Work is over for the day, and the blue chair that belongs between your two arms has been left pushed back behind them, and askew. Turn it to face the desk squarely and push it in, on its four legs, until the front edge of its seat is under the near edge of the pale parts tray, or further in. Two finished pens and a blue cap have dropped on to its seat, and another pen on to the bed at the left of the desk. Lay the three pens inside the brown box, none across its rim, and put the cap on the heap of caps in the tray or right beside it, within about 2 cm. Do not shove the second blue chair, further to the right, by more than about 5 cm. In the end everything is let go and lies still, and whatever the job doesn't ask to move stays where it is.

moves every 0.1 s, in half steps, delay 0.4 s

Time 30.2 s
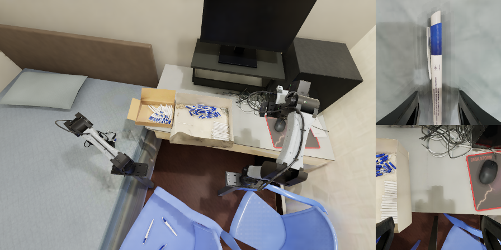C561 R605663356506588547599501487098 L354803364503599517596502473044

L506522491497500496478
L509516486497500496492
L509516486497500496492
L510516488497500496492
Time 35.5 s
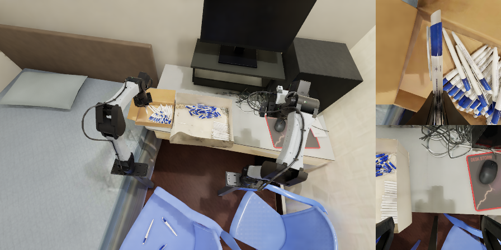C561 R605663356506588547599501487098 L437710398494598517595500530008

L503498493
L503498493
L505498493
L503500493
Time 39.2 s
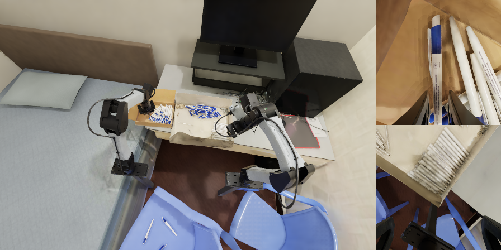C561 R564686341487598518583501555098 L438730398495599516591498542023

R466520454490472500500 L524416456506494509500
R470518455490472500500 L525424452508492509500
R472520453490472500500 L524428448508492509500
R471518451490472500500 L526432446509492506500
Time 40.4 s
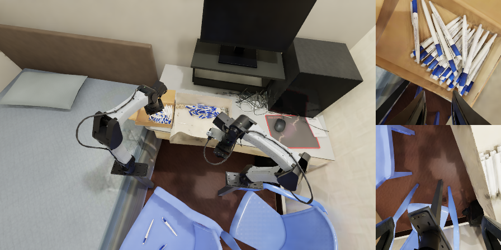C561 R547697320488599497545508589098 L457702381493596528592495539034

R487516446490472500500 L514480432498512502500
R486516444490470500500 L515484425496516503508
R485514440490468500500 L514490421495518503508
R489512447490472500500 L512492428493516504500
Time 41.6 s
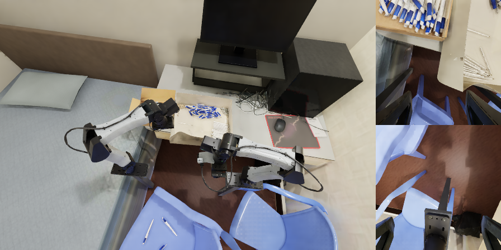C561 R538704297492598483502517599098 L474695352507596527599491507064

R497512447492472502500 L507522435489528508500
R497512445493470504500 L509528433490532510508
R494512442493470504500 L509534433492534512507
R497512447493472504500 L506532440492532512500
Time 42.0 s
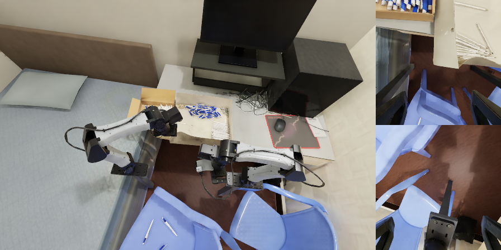C561 R536706289493598480485519597098 L478699342509597521599493493075

R499512445493472504500 L506540440493534514508
R498512443493470506500 L508548441493536516508
R502510449493472506500 L504546448495532515500
R501510445493470506500 L505550444495536517508
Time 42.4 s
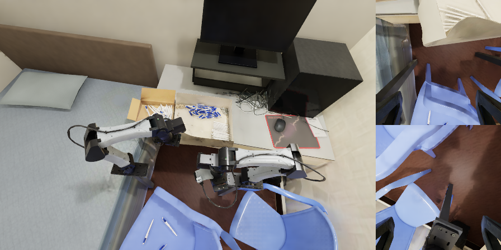C561 R535707280493597477469520593098 L481704331508598516597496475083

R500510443493468507500 L503552444497538517508
R501508447493470507500 L500546451499532516500
R503508444493470507500 L498552449499536516500
R502506440494468509500 L497552447501538516500
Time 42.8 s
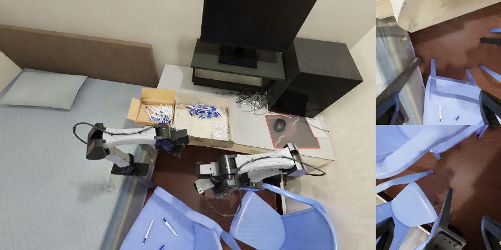C561 R534709273492597475456519588098 L483710323506599513592499460094

R504506448493472507500 L495544456501534514500
R505506444494468509500 L493550455503536516500
R506506440494466511500 L492552453503540516500
R506506448496472509500 L488542464505532515500
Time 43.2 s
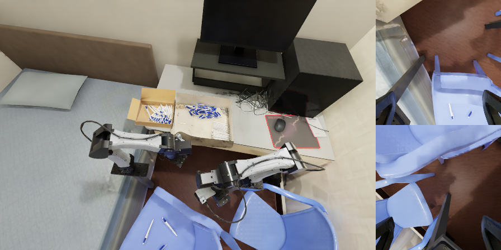C561 R533710265491596472441518579098 L485718314502599511582505443097

R507506443496470511500 L488546460507538515500
R506506440497468513500 L487546458507542513500
R509506425497460515500 L483554448509550512500
R510506420497460517500 L482556442509554512500
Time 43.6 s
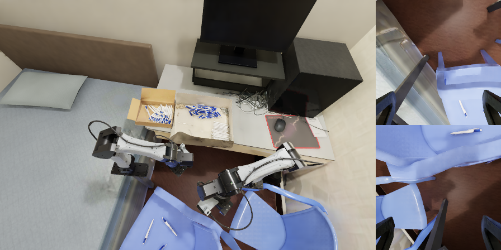C561 R534710255490594469428515568098 L485726305498599511569509428097

R509506423498462521500 L483550446510554508500
R506504421497462523500 L485546448511554506500
R508504421497462525500 L483542448511554504500
R508504419499464525500 L485540448511554502500
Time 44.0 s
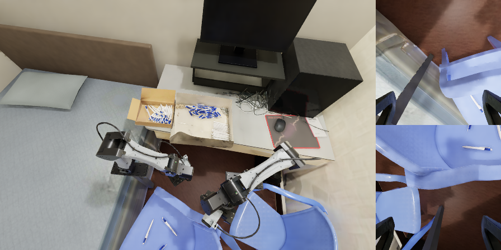C561 R536710245490593465416511553098 L483734296497599513550513415097

R509504416499466527500 L484538450512554500500
R509502414498466529500 L484536452512554500500
R507496417495470527500 L482536455516554497500
R504492422495474527500 L483536457516554497500
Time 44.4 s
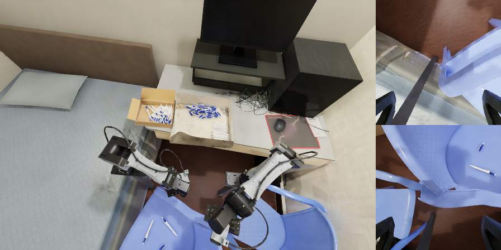C561 R539710232487591460406502534098 L481741285501599516524515404097

R500490439495482524500 L482536463519552494500
R494486452494486520500 L483536469521550494500
R487484468493494514500 L489526486517536494500
R487486476496496509500 L491524494519532494500
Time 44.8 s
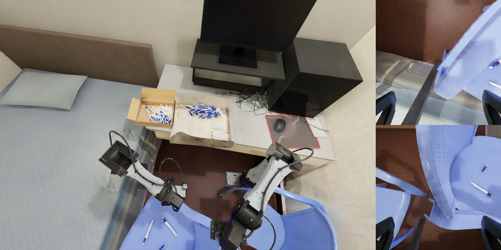C561 R543712220485590458402491516098 L479747275508598518497518402097

R488488482497498507500 L491522498519530494500
R493490485497498505500 L490524500521530494500
R493488485497498505500 L488518502518524496500
R495488485497496505500 L491514508518520496500
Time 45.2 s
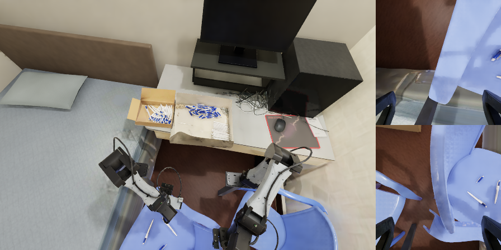C561 R543712216482588456402485512098 L476751269516597520476523406097

R495488487497496505500 L494512509518518496500
R495488487497496505500 L490516510520520498500
R495488487 L486518511520520498500
R495488487 L488512513516514499500
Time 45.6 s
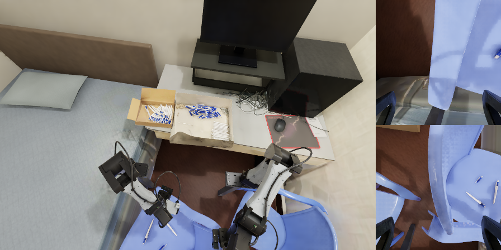C561 R543712215481588456402485512098 L475754267521595522465528411097

R495488487 L491510514516512499500
R493490487 L493510514516512499500
R496494491 L493508516516510499500
R497500496 L491506516515508501500
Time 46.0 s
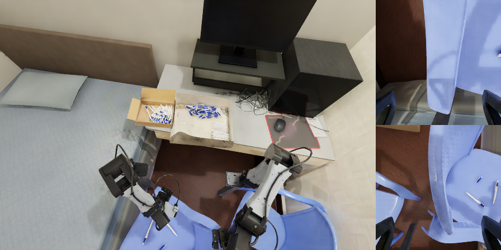C561 R543712215481588456402485511098 L474756265525594524458533415097

L493502518513504501500
L494502520511504502500
L494502520511504502500
L494502520511502502500
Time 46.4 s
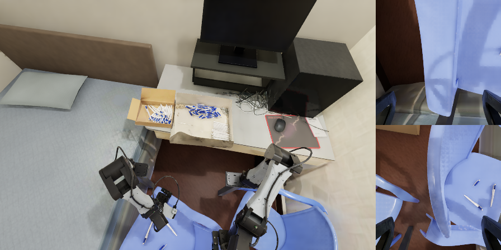C561 R543710214480587455402483510098 L474757265527593525456535417097

L493502518511502502500
L493500518511502502500
L493500518511502502500
L493502518511502502500
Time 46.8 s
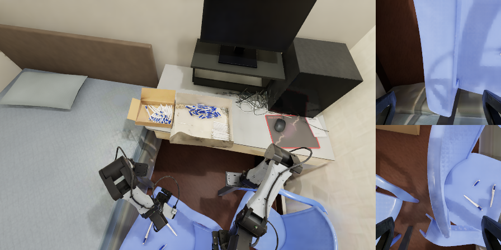C561 R543710214480587455402483510098 L474757265527593525455535418097

L493502518511502502500
L493500518511502502500
L493500518511502502500
R499506494 L496510519514502499500
R498510490498502500500 L498520521516500499500
R496522480 L503536524522500496500
R494532473494502499500 L507546525523498493500
R494542469494502499500 L514550520522496489500
R494548469493504497500 L519548514520496488500
R497548468491504498500 L523546512520496486500
R497548466491504498500 L523544514520496486500
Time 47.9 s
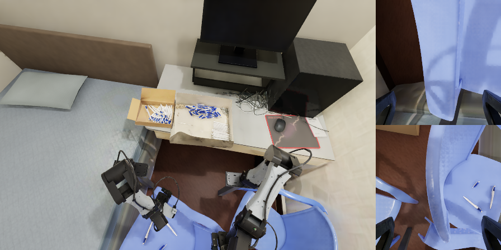C561 R541712211480586454402482510098 L473763267527591531454540421097

R497546466489504498500 L519536514518496486500
R497544464489504498500 L515526513516496489500
R498538472491504498500 L509512512512498489500
R499530478491504498500 L506502509511498492500
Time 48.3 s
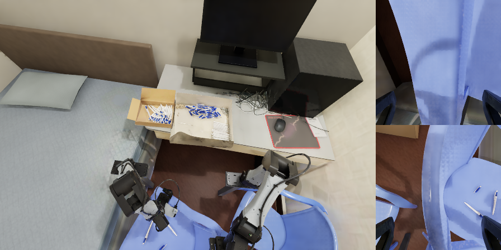C561 R540719206479585452402482510098 L475772269530587538457548423097

R501518487493504497460 L502498512509498494460
R505514497495504497460 L499498513510498498460
R507512503499504496460 L499498515510498498460
R509514506501502496460 L496498511510498500460
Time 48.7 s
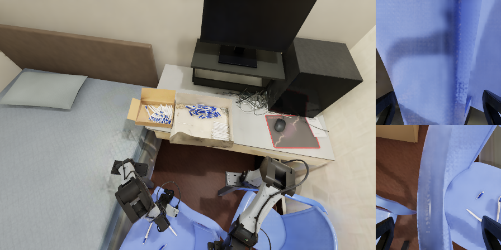C561 R538725201479583449402482511098 L477776269533585541460552424097

R510514508501502496460 L496500509508498500460
R510516508501504496469 L496500509508498500460
R504514509501506496481 L496500511508498500460
R504514509500510492482 L496500511508498500490
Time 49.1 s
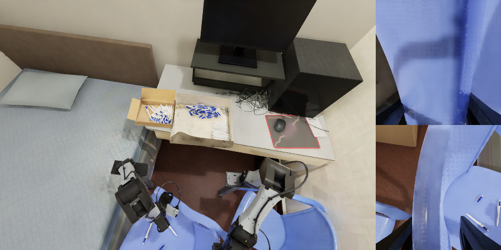C561 R538725199478582447403481512031 L478775269534584542461553425056

R504514509500514490483 L496500509508498500490
R502514510500514490483 L496500509508498500490
R513514495500524490490 L527500511508506500490
R522514479500532490490 L556500513508514500490
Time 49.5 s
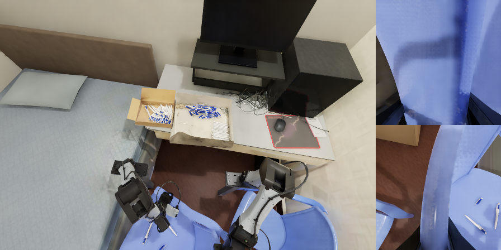C561 R539725199479582447402479507017 L478775269534584542461553425056

R523512481500530488490 L553500509508516500490
R522512477499536486490 L564500511508520500490
R521512473497540486490 L569500510506522499490
R518512480497536486490 L557500511506518499490
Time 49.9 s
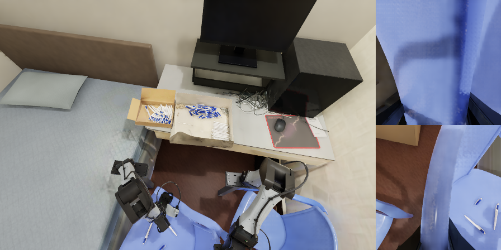C561 R540725198476582447403477508017 L480775269535584541459553426056

R516512476497540486490 L567500509506522501490
R500500500500500500490 L500500500500500500490
R500500500 L500500500
R498500509 L474500501500494500490
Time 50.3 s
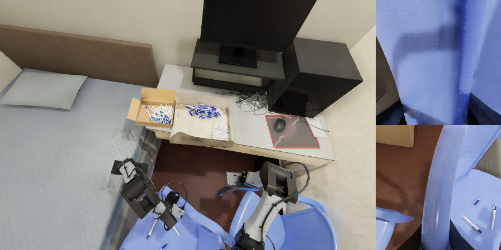C561 R542725194472582449404477515017 L488775270538584539453554430056

R502500508 L478500502500494500490
R502500508 L478500502500494500490
R502502508 L480500504500494500490
R502500508 L482500504500494500490
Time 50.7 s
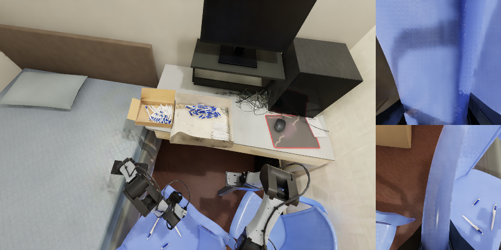C561 R543725192470582450405477518017 L492775270540584537451554432056

R504500507 L482500504500494500490
R506502499500502500490 L512500510500500498490
R510500488500508500490 L540500516501506496490
R512500481500514500490 L568500523503512495490
